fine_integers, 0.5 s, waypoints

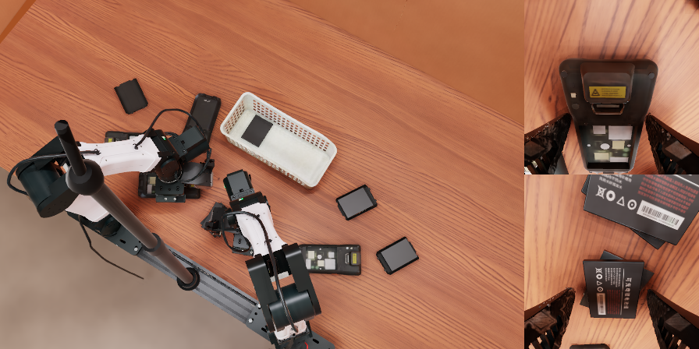R 155 -53 21, -1 -1 -100, 93 37 -1, 72. L 167 173 17, 0 0 -100, -86 -52 0, 82. Camera -54 -205 1394, 24 15 -96, 52 -85 0
15522,-5314,2066,-17669,-25934,240,7235,16658,17307,1742,27338,-15451,-32,8203

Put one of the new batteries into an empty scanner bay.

15633,-5256,2068,-17664,-25965,172,4518,16658,17311,1768,27336,-15450,-30,8236
